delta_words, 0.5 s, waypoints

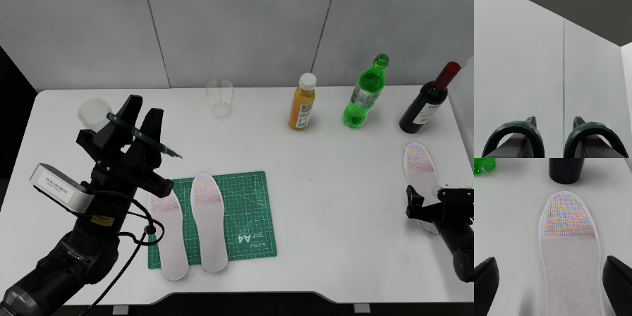R 442 787 321, 2 49 87, 100 -4 0, 77. L -117 363 252, 43 -62 66, 83 -2 -55, 26. Camera 855, -1 89 46, 100 1 0

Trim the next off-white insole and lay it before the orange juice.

R left 72 up 9 away 35 tipaway 1 cw 3 tipright 5 open 1 L tipaway 0 close 21
